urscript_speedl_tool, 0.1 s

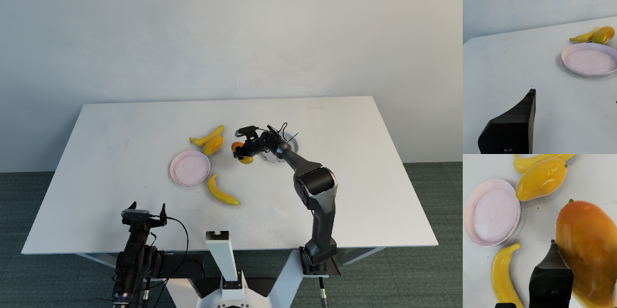R 20 899 584, -45 84 31, 84 28 46, 58. L -332 882 340, -2 36 93, 99 14 -3, 100. Camera 995, -2 84 54, 100 3 0

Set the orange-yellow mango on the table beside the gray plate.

speedl(in_tool([0.052, 0.136, -0.013, -0.11, 0.04, 0.17]), a=5) # right
rq_move(212) # right
speedl(in_tool([0.000, 0.000, 0.000, 0.00, 0.00, 0.00]), a=5) # left
rq_move(0) # left
